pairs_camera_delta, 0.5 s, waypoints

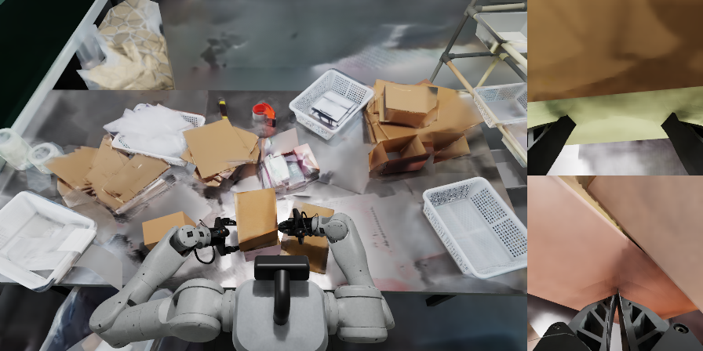R 52 213 1269, -89 10 45, -21 -96 -19, 4. L -94 240 1253, 74 7 67, 20 92 -32, 82. Camera 1281, -1 -56 -83

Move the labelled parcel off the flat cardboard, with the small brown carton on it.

R: position x=-42 y=+8 z=+1 rotation rx=+0.1 ry=-3.9 rz=-3.0 | L: position x=-18 y=+9 z=-5 rotation rx=+0.2 ry=+0.1 rz=-2.5
